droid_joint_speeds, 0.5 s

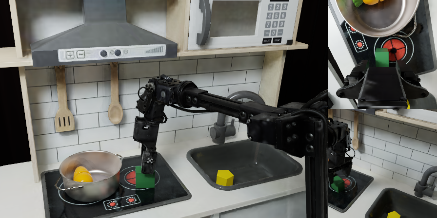R joints 15 13 -8 5 80 -56, 355 104 60, 5 12 -99, 94 -35 0, 49. Camera -193 332 420, 84 -40 -38, -42 -91 3

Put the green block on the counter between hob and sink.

[0.01, 0.03, 0.10, 0.00, -0.13, -0.03, 0.00]
